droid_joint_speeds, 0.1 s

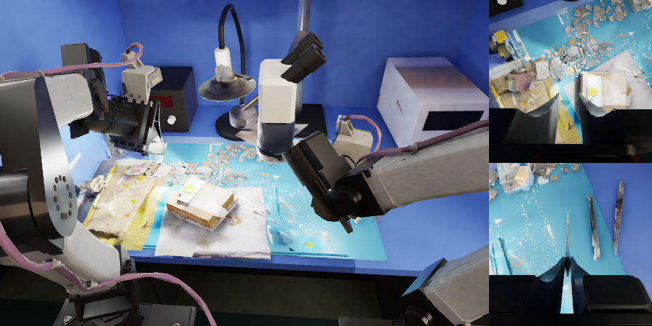R joints 46 71 25 -7 49 47, 255 -125 56, 82 -23 -52, -30 -95 -4, 8. L joints 17 68 47 -28 34 25, 304 238 138, 68 -37 -63, -40 -91 10, 27. Camera -241 -1 548, 77 8 -63, 8 -100 -3

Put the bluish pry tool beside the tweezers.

[-0.29, -0.08, -0.19, 0.29, -0.26, -0.36, 0.99, 0.05, 0.13, -0.23, 0.31, 0.23, 0.11, 0.70]
